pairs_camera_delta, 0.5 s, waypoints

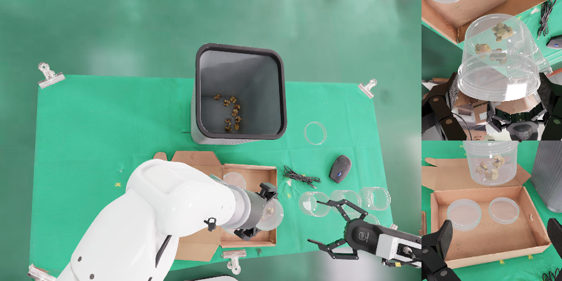R 264 209 698, -93 -22 29, 26 -96 9, 97. L 137 179 654, 43 28 86, 49 -87 4, 83. Camera 850, 21 -17 -96

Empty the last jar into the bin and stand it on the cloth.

R: position x=-37 y=-19 z=-20 rotation rx=+3.2 ry=-0.3 rz=-8.7 grip=-1 | L: position x=+2 y=+0 z=+0 rotation rx=-0.2 ry=-0.2 rz=-0.6 grip=-17
